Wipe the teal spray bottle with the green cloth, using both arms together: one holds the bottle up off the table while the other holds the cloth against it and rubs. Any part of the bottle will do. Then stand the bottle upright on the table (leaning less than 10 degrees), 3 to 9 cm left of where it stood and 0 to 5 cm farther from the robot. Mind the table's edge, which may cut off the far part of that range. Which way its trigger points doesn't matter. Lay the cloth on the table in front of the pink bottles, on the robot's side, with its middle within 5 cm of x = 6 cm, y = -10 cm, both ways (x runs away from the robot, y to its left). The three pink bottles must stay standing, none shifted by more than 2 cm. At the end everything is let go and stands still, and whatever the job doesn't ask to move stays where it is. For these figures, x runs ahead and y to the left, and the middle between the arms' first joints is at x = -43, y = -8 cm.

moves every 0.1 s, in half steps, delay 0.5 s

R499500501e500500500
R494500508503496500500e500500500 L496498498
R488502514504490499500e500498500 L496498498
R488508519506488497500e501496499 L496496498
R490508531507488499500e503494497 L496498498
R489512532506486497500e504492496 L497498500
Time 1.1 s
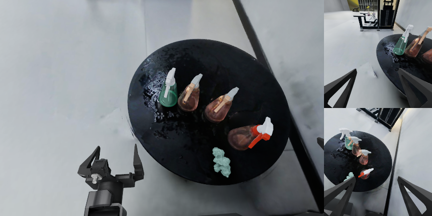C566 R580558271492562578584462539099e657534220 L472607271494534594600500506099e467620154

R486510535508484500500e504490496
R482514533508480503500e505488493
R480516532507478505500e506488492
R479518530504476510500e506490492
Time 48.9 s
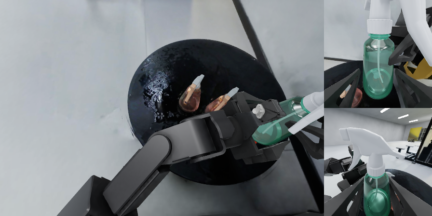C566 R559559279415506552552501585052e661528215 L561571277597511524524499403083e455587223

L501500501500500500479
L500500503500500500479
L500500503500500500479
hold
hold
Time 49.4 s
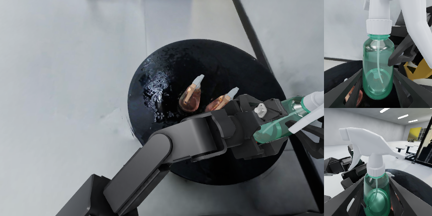C566 R559559279415506552552500585052e661528215 L561571278597511523523500403068e455586223

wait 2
R500502500500500500540
R500500500500500500540
R500500500500500500539
R500500500500500500519 L502496493
R500500500500500500506 L502496493
L502498496
L500498497
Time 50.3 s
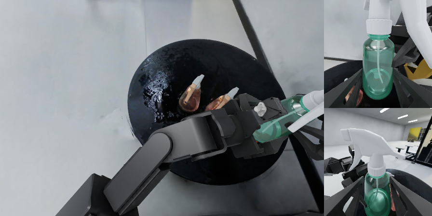C566 R559559279415506552552500585080e661528215 L561572279596512524524499403068e455586224

hold
L475498512
L451498526
L429500550499494501490
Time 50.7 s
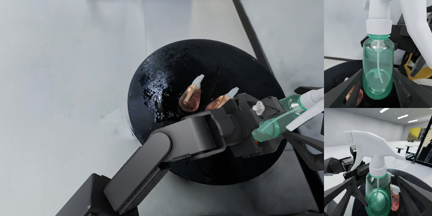C566 R559559279415506552552500585098e661528215 L561572279596512524524499403068e454586224

L411508566498486504490
L411504563497486500490
L417500558499484499490
L418500562499478501490
L418502559499476501490
L417502558500476500490
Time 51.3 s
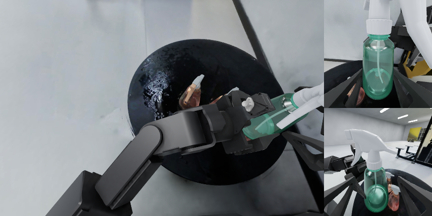C566 R559559279415506552552500585098e661528215 L556571281597512521521501402068e451583224

L417504558500476500490
L417506558499476501490
L416508559499476501490
L417508560499476501490e484502485
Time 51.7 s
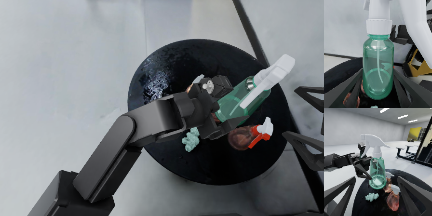C566 R559559279415506552552500585098e661528215 L542572291594512531531500405068e445581222

L416508562499474501490e486502488
L418506559497474497490
L421518554497476500490
L416518556499476501490
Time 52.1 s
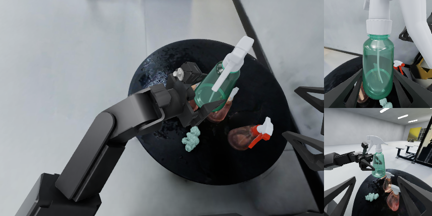C566 R559559279415506552552500585098e661528215 L530572299590511543543500410068e441580220

L413524556497476500490
L414526558499474501490
L419528556499474501490
L427540548499476499490
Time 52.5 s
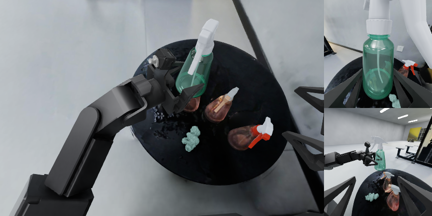C566 R559559279415506552552500585098e661528215 L519573309583511555555500417068e439580219

L432550544500476500490
L440558539497478500490
L452572531494478500490
L467584523494478500490
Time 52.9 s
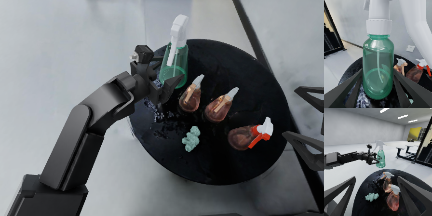C566 R559559279415506552552500585098e661528215 L508579319575512566566499425068e438579219

L482594513493480498490
L490602507492482497490
L491600502493480498490
L493598501493480498490
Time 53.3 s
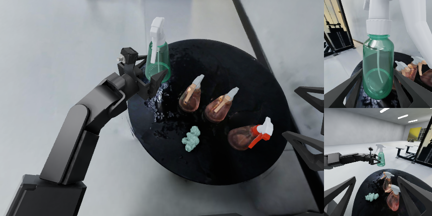C566 R559559279415506552552500585098e661528215 L499585326565510575575502434068e439580219

L500600497493484498490
L499602499493484501490
L497598497493486501490
L498578491492490500490e529524493
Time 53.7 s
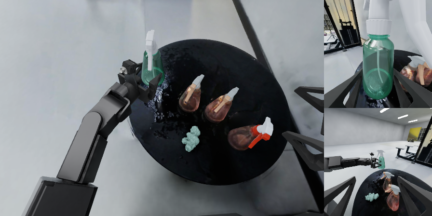C566 R559559279415506552552500585098e661528215 L495598331554510584584501446068e443584218

L498570491490496501490e523518495
L495558494494498497490
L486554499496494498490
L484546501496496501490
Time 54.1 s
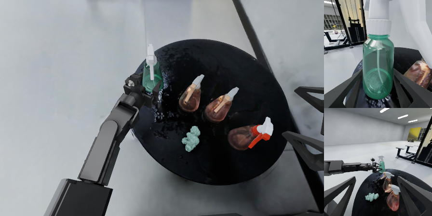C566 R559559279415506552552500585098e661528215 L495613332543509590590500457068e450589218

L490532501
L493522504
L497518506
L500520503
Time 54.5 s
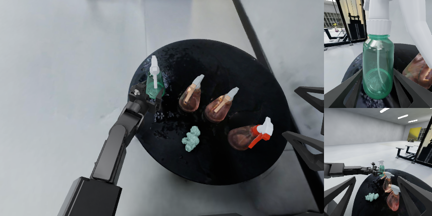C566 R559559279415506552552500585098e661528215 L497622331542511590590500457068e454591219

L501522501
L497522500
L496514501
L497508503
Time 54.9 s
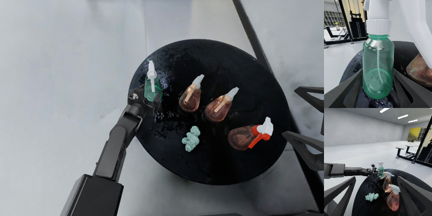C566 R559559279415506552552500585098e661528215 L495627331541511590591499459068e455591220

hold
hold
hold
hold
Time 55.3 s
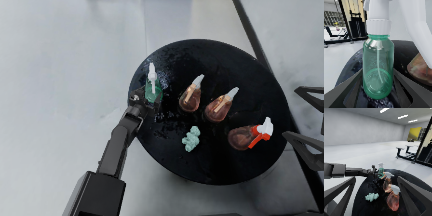C566 R559559279415506552552500585098e661528215 L495631332541512590591499459068e457590221

hold
hold
hold
L500500500500500500533
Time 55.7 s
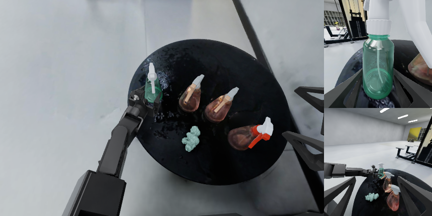C566 R559559279415506552552500585098e661528215 L495631332541512590591499459068e457589222

L500500500500500500533
L500500500500500500527
L500504497499500499507
L500504497
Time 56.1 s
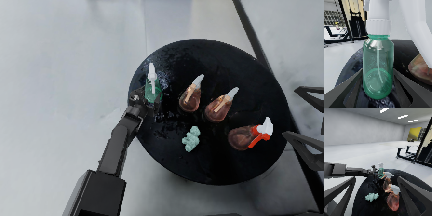C566 R559559279415506552552500585098e661528215 L495631332541512590591499459068e457589222

L499504499
hold
L487500471
L475498447
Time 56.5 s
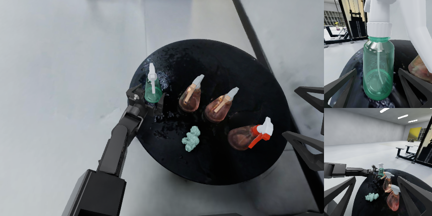C566 R559559279415506552552500585098e661528215 L495630332541512590591499459099e457589222

L466484425
L446482427
L454466439
L477464464506500497500
L476446457
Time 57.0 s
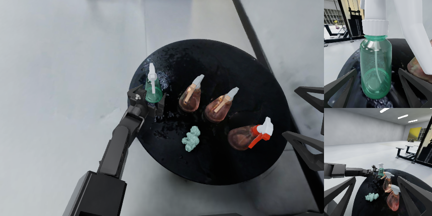C566 R559559279415506552552500585098e661528215 L497630328543513589590499457099e455592217

L463430439
L462446448
L477472475
L493490495
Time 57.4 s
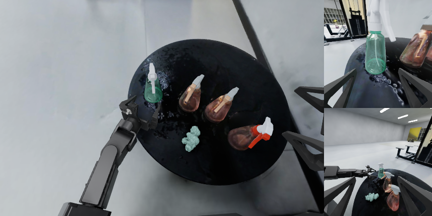C566 R559559279415506552552500585098e661528215 L490629317542514590591499458099e445598204

L494494497
L494494497
L493496498
L494496497
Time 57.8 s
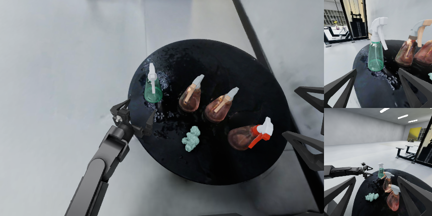C566 R559559279415506552552500585098e661528215 L485621309541513590591499458099e438599195

L494502497
L497502497
L497504497
hold
hold
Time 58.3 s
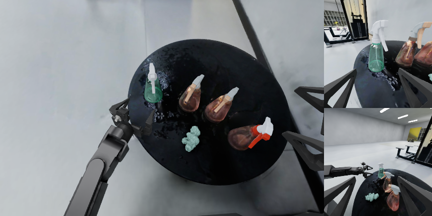C566 R559559279415506552552500585098e661528215 L485619310541512590591499458099e438599195

hold
hold
hold
hold
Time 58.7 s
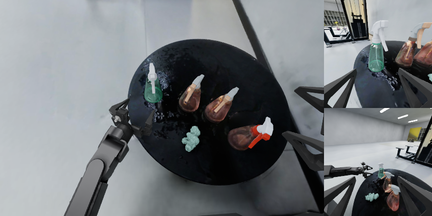C566 R559559279415506552552500585098e661528215 L486620309541512590591499458099e438599195

hold
hold
hold
hold
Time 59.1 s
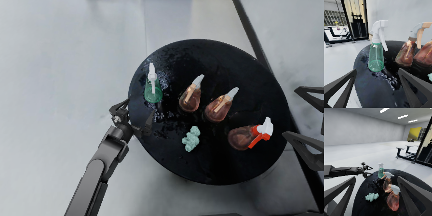C566 R559559279415506552552500585098e661528215 L486620309541512590591498458099e438599195

hold
hold
hold
hold
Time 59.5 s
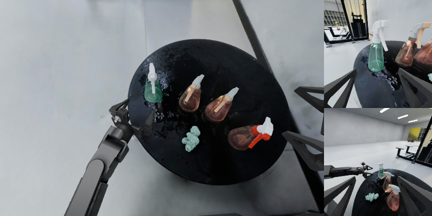C566 R559559279415506552552500585098e661528215 L486620309541512590591498458099e438599195

done
